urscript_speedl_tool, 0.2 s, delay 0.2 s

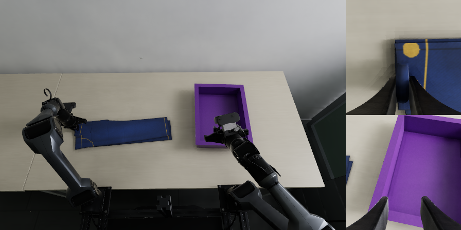R 187 731 342, -11 71 69, 99 0 16, 35. L -519 947 449, 1 100 -2, 100 -1 3, 12. Camera 968, 0 87 49, 100 1 0

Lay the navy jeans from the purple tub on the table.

speedl(in_tool([0.000, 0.000, 0.000, 0.00, 0.00, 0.00]), a=5) # right
rq_move(163) # right
speedl(in_tool([0.000, 0.000, 0.000, -0.01, 0.00, 0.02]), a=5) # left
rq_move(163) # left
